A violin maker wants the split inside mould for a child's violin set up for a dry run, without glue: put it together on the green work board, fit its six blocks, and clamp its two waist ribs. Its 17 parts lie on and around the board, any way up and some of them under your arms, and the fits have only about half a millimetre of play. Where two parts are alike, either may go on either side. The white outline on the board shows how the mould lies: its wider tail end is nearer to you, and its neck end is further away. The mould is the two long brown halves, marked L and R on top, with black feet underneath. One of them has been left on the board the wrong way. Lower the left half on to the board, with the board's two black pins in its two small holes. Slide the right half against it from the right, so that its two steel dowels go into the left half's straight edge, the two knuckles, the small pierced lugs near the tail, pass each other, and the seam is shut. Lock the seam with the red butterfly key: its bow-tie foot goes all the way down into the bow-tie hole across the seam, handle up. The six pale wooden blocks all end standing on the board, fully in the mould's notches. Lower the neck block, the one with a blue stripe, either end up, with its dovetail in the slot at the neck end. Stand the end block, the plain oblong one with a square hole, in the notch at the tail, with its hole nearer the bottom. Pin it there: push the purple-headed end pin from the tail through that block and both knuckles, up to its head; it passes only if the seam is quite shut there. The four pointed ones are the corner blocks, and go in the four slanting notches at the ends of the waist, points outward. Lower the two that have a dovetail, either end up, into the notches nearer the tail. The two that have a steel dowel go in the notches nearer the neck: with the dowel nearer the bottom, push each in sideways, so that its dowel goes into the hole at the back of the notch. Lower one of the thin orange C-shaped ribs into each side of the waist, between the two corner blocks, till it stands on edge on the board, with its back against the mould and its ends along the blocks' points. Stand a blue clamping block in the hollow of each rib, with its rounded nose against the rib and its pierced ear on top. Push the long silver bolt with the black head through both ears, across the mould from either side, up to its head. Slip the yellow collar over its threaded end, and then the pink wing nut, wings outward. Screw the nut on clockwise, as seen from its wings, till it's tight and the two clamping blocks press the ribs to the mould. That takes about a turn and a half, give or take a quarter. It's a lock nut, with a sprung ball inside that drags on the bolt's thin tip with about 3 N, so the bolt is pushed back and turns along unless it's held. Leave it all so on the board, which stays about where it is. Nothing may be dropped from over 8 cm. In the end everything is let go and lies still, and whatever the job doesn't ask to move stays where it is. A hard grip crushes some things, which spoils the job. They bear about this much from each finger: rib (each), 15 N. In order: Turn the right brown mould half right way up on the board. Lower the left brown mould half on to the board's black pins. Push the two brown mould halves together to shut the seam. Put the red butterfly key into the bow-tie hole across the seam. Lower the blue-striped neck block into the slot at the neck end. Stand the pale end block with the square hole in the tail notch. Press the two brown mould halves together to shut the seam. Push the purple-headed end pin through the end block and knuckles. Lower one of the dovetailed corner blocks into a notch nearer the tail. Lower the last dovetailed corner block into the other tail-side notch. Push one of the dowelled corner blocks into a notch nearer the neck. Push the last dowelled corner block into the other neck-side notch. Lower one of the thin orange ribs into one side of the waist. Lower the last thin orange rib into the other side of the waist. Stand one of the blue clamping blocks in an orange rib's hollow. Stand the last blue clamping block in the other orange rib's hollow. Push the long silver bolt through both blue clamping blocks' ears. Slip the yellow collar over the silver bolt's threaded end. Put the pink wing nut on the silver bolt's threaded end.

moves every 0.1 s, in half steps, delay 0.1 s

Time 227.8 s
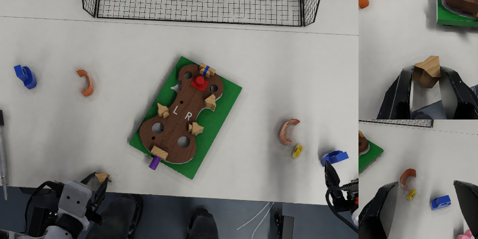C577 R569666272490550586599501512059e557643192 L457699268536550579591500459023e404651242

hold
hold
R473500506508488500476 L502482501
R445500513516476498476 L503464503
R423498520522464497486 L519444512502502489490
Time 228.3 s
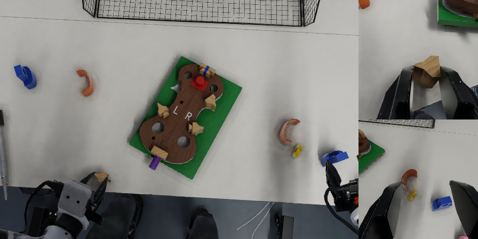C577 R567666273487548587599500515044e557643192 L457698268535551579591501459023e404649242

R415498522524460497500 L537436518504504481490
R421500521524462497500 L554438529505506470490
R428502517522466497500 L561446533504508466490
R440502514518472496500 L554458530505506468490
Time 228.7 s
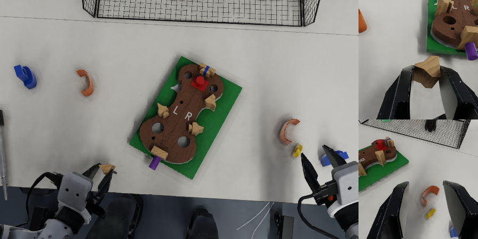C577 R552666277467535588593494537037e557648193 L464687273544543579589490456023e405646244

R439502512516472496500 L557456532505506468490
R437500513516472498500 L560454535504506466490
R441500512514472499500 L557454534505506468490
R439502510516472498500 L557456534505506468490
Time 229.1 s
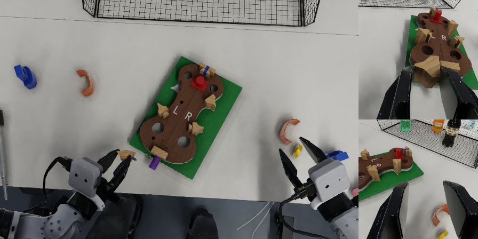C577 R544665280456528585587489549037e557652195 L472680278553533578585477453023e407648248

R439504512516472498500 L556454538507506468490
R443504511516474498500 L554456539507506470490
R441504512514472497500 L552454539507504468490
R437504511516470496500 L557450540508504465490
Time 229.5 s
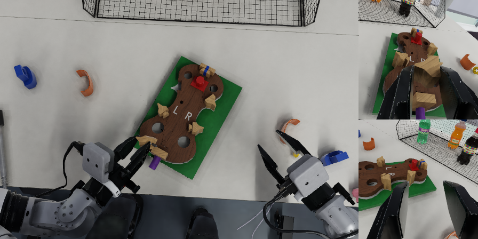C577 R533665282441520579577481562037e556656200 L483673284562520576577462448023e412653253

R441502510514472499500 L552452539509504467490
R437504511516472498500 L553450541509504469490
R431504512518468498500 L553448543509504467490
R441504510514474499500 L543454533508504473490
